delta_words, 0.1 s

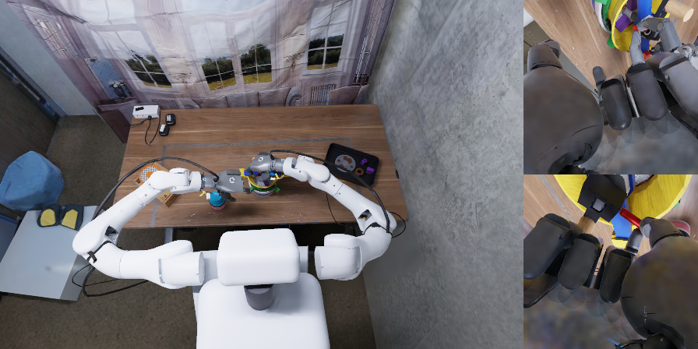R -38 1151 578, -10 99 6, 72 11 -69, 2, tips -42 -161 225, -44 -169 227, -17 -148 130, 6 -146 128, 25 -145 122. L -100 1101 470, 6 96 28, 89 -18 43, 50, tips -84 136 220, -84 197 220, -37 148 124, -17 150 123, 3 155 118. Camera 1335, -1 89 46, 100 1 0

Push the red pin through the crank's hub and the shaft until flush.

R right 1 up 1 away 2 tipaway 0 close 2t499501500i500500500m500500500r500500500 L right 0 open 3t500500500i500500500m500500500r500500500
